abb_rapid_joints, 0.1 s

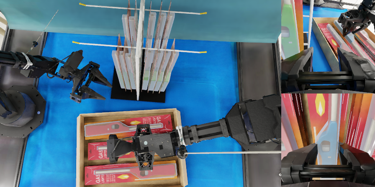R joints 14 28 0 1 66 6, -111 -39 50, 1 -6 -100, 99 12 0, 36. L joints 42 5 60 -109 67 142, 73 117 138, -34 -91 -23, -93 29 23, 50. Camera -141 -16 916, 27 1 -96, 6 -100 1
T_ROB_R: MoveAbsJ [13.9,27.8,0.5,1.4,65.8,6.2], vmax, fine, tool0;
T_ROB_R: g_MoveTo 35.9;
T_ROB_L: MoveAbsJ [42.2,4.9,60.0,-109.3,66.7,142.0], vmax, fine, tool0;
T_ROB_L: g_MoveTo 49.6;

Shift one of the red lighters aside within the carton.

T_ROB_R: MoveAbsJ [12.9,22.5,-1.2,2.5,70.2,3.8], vmax, fine, tool0;
T_ROB_R: g_MoveTo 0.0;
T_ROB_L: MoveAbsJ [39.3,2.7,57.5,-102.6,63.1,133.7], vmax, fine, tool0;
T_ROB_L: g_MoveTo 49.8;
